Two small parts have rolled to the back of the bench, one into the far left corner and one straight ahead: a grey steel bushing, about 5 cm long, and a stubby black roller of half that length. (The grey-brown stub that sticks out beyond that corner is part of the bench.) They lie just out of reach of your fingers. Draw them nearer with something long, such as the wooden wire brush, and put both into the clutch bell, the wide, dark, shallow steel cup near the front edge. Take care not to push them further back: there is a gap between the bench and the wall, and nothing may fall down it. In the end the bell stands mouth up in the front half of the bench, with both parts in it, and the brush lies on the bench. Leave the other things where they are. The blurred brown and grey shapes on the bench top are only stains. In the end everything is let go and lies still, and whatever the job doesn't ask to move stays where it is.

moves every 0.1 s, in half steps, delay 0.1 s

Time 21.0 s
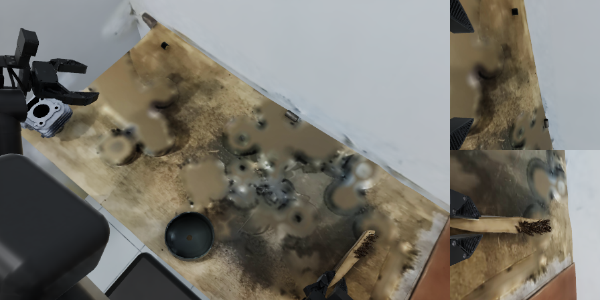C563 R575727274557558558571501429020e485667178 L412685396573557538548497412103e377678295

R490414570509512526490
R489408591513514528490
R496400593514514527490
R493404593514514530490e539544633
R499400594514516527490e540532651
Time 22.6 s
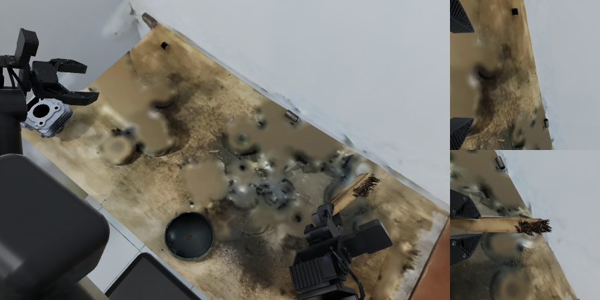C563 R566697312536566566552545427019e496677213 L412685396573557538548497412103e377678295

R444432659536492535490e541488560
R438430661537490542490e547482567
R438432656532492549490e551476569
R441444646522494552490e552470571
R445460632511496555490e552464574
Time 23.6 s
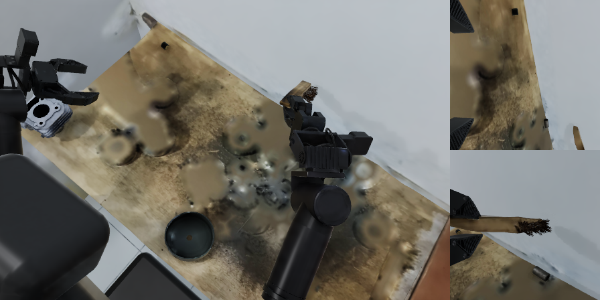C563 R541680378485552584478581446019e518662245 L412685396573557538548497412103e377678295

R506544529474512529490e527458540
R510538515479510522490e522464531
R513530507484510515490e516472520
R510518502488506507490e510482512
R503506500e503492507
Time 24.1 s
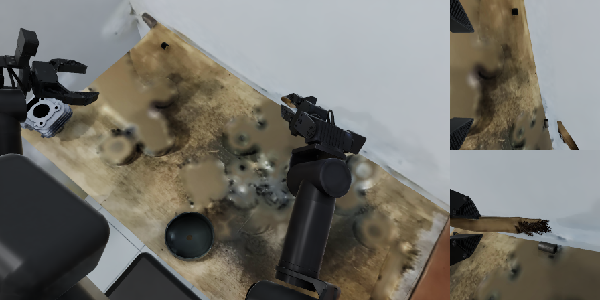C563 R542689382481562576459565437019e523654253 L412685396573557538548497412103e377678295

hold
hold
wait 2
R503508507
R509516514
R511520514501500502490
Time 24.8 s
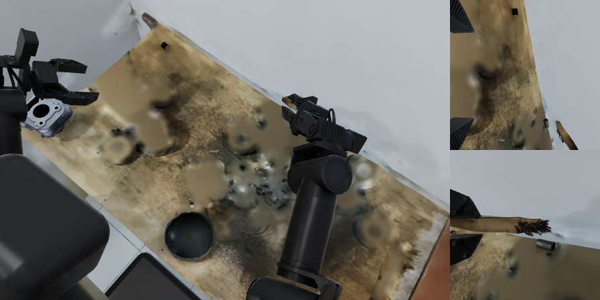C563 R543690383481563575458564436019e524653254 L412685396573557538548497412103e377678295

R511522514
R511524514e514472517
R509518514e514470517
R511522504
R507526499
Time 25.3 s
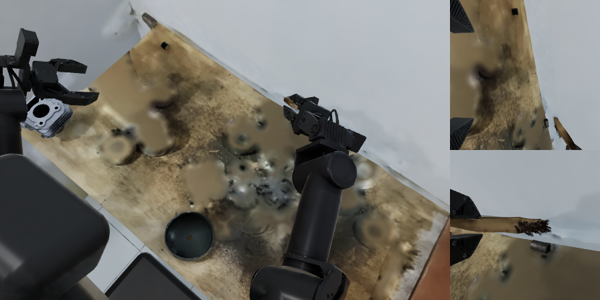C563 R546696387480562576458564436019e525648259 L412685396573557538548497412103e377678295

R499530498
R495516497497498503490
R495504497494500505490
R491488489491500508490
R484482480486500511490e517494486
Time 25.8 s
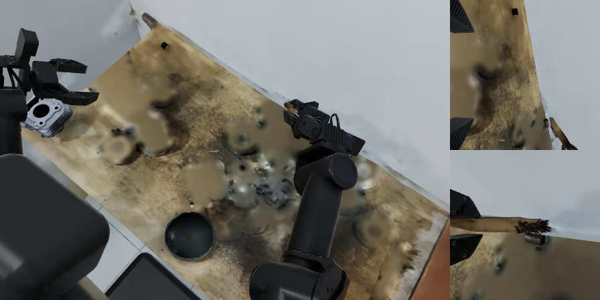C563 R546700385479565573456561434019e526647260 L412685396573557538548497412103e377678295

R485486476489500509490e521498478
R490494472488498502490
R487496477493498503490
R484498477493500503490
R486500473493502503490
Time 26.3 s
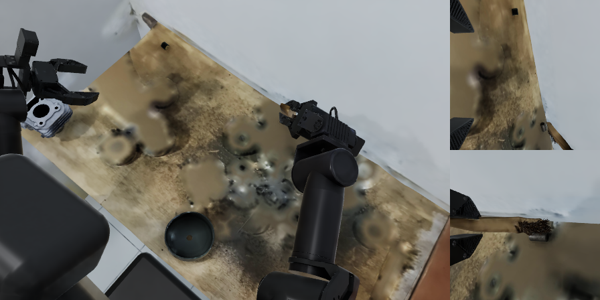C563 R542696380474569567453552428019e528647256 L412685396573557538548497412103e377678295

R485500471495500504490
R485502471495500504490
R487502472
R485502471497500503490
R491504479
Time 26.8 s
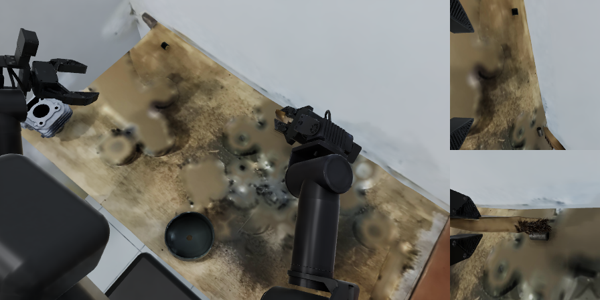C563 R538695374473571565452548427019e529651250 L412685396573557538548497412103e377678295

R489504480497500503490
R487502474
R485504471497500503490
R488504476
R488504476
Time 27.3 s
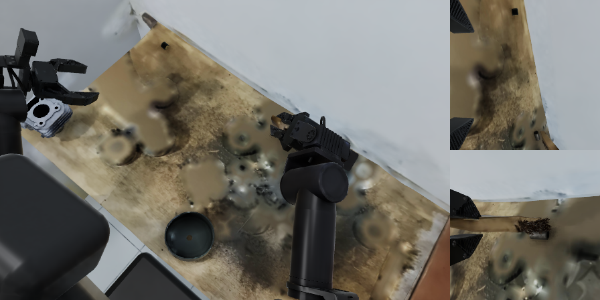C563 R534694369472572563451546426019e529654245 L412685396573557538548497412103e377678295

R486504473496500501490
R485504471
R487504477
R496484485
R499462493
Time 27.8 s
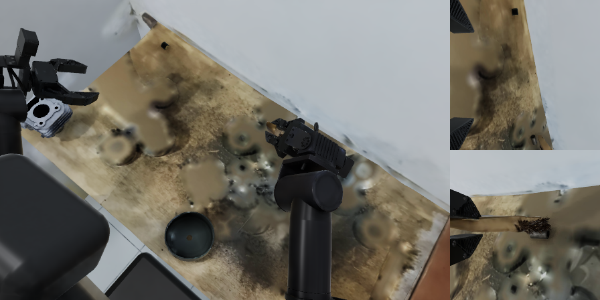C563 R531694364471573562451544425019e530655241 L412685396573557538548497412103e377678295

R503426497
R503402500e511482514
R505390503e515474519
R502390506
R501432504
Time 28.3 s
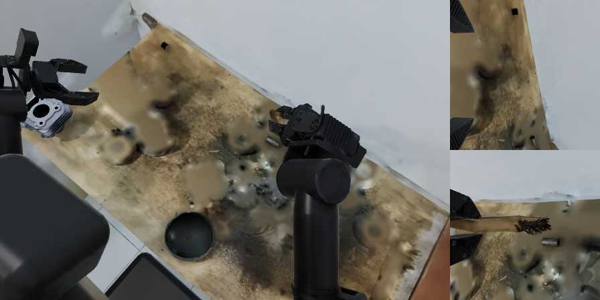C563 R531674362471574561451543425019e532652243 L412685396573557538548497412103e377678295

R501474504
hold
hold
R496508501499498498490e498500501
R491524505497496490490e497502505
R484546513494494479490e493502511
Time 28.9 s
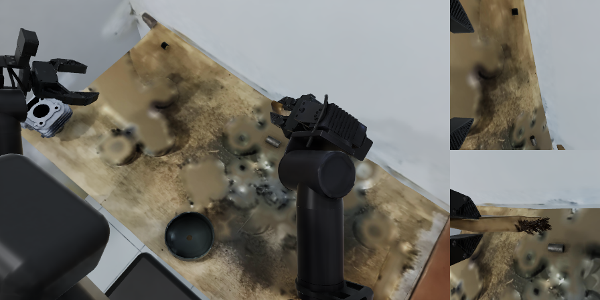C563 R531670363472574561452545424019e533649245 L412685396573557538548497412103e377678295

R474564519492490468490e490502516
R467578519490484456490e488502520
R458588518490478449490e485502523
R454594517490474444490e482502525
R452594513491468438490e482502525
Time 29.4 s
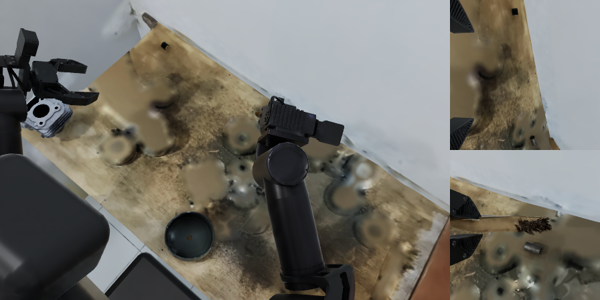C563 R524690368498585553485552416019e530650250 L412685396573557538548497412103e377678295

R446590510491460432490e480502526
R442584508493456431490e480500526
R440580505496452431490e480500524
R440572502497450433490e484500521
R439566495497448436490e484500518
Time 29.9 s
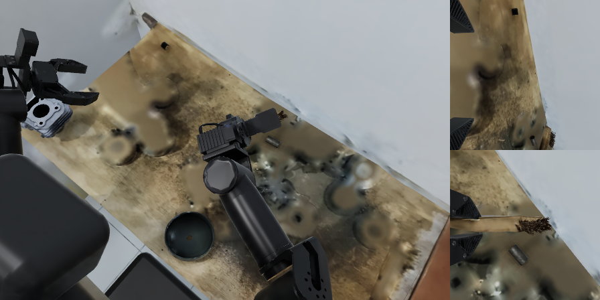C563 R511710371530577556548538421019e525651256 L412685396573557538548497412103e377678295

R440558492499448439490e485500517
R444554489500452446490e487500513
R449548485499456454490e489500512
R457540486498462463490e492498509
R470530488500472472490e493498508
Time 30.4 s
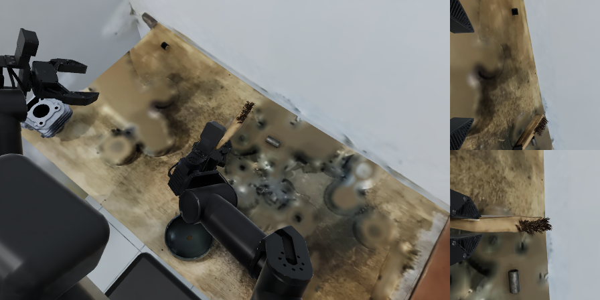C563 R498722369536562569585510448019e522651259 L412685396573557538548497412103e377678295

R485516494499484483490e497498505
R495506497499494493490e498500501
hold
hold
hold
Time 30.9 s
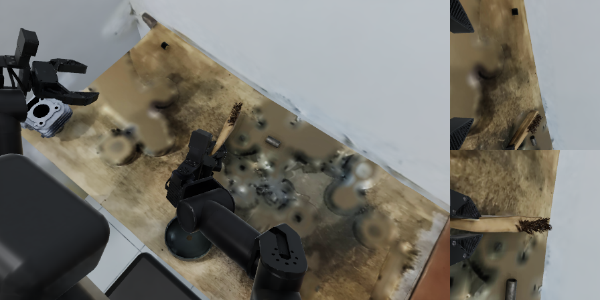C563 R495725367535559573590500456019e521651260 L412685396573557538548497412103e377678295

hold
R501512502
R501524502
R500532500
R502532499
R502528499
R499520498
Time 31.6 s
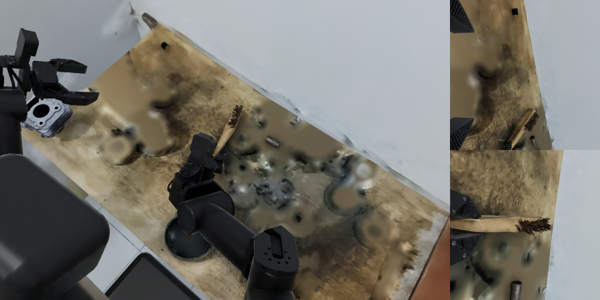C563 R496730368535559573590500456019e519653260 L412685396573557538548497412103e377678295

R497512500e490516490
R497506500501500502526e494514489
R502506496500502503526
R506504498500502500523
R504502499500502500509
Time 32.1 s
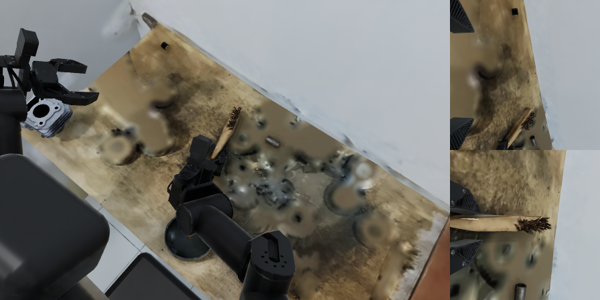C563 R496732368535558573590500456042e517655259 L412685396573557538548497412103e377678295

hold
hold
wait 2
R506454501
R511408501
R548396515495504504540
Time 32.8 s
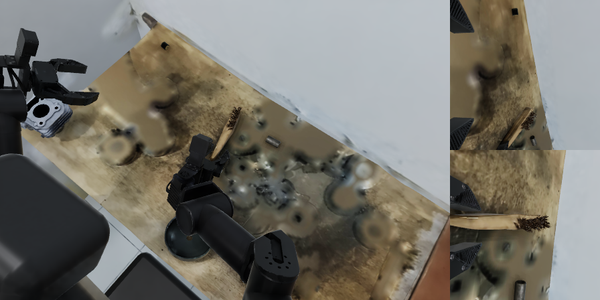C563 R496728367536559572590500456044e519653258 L412685396573557538548497412103e377678295

R578412519488510507540
R595412526486514509536
R591410527486514509518
R559440519494508502507
R524472511
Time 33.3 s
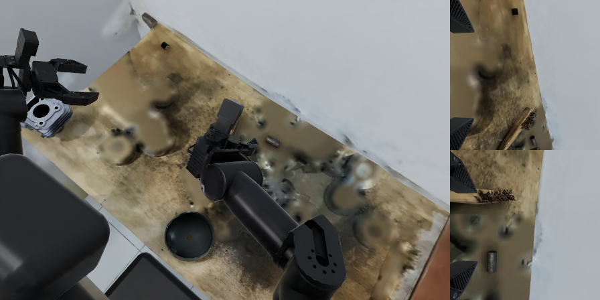C563 R513708371537570561585501448088e531639260 L412685396573557538548497412103e377678295

hold
hold
R503502497
R503502497
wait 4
R507506502e500500500
R524524511497500505500e498498504
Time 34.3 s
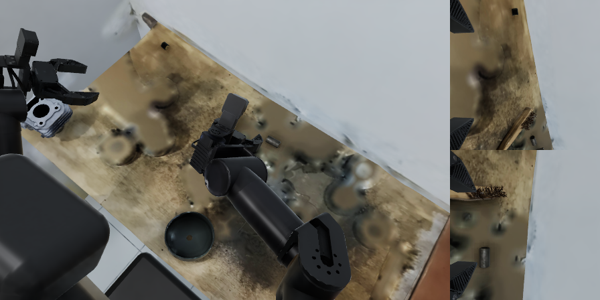C563 R514706371537570561585501448089e532637260 L412685396573557538548497412103e377678295

R548544518492500509500e498496507
R566552521492500512500e495494509
R573554520493502516500e494494512
R579550515494506518500e494494512
R573538510497506518500e494494512
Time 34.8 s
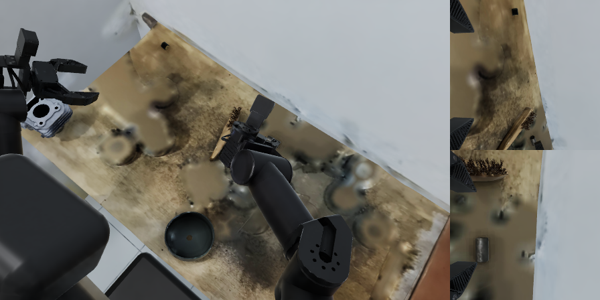C563 R530721375527578556585508448089e531636262 L412685396573557538548497412103e377678295

R559526506499506514500e495494509
R537512504499504508500e496496508
R511502504e497498505
R498498504
R497496505
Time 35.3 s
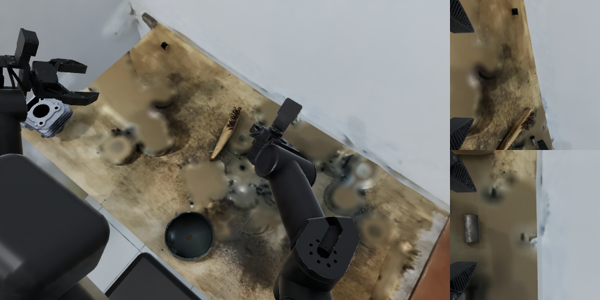C563 R538725375523581554583513445089e531636263 L412685396573557538548497412103e377678295

R497498505
R497498505
R497498503
hold
hold
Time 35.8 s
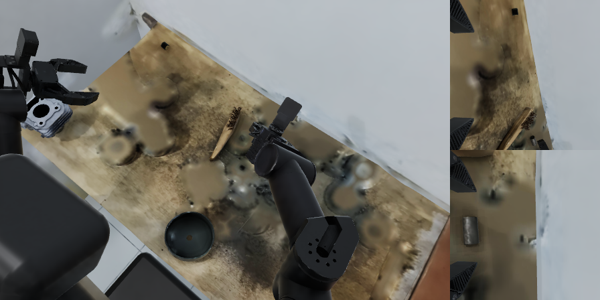C563 R538724376522581555583514446089e531636263 L412685396573557538548497412103e377678295

hold
hold
R503512503500498500485
R504522505500496500485
R503532503500496500488
R503534503500496500495
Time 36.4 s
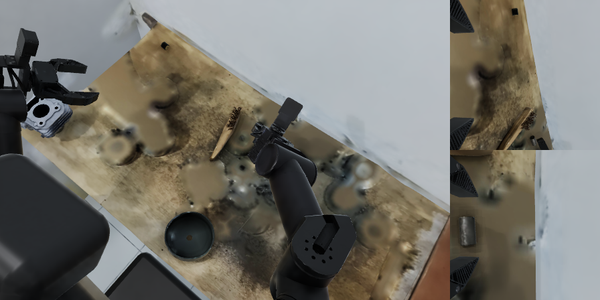C563 R538726377521580556584515447077e529636265 L412685396573557538548497412103e377678295

R503534503499496498500
R503530503499496498500
R500524500497496500494
R500518497497498500494
R499508498499500498460
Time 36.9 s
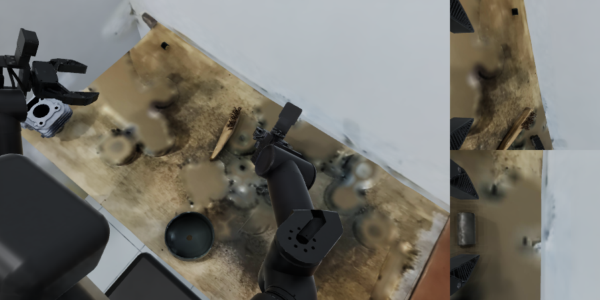C563 R539733378519581556585515450071e525638268 L412685396573557538548497412103e377678295

R497506497500500500460
R499504498500500500460
R500504497500500500460
R500504497499500498460
R500504497499498498460
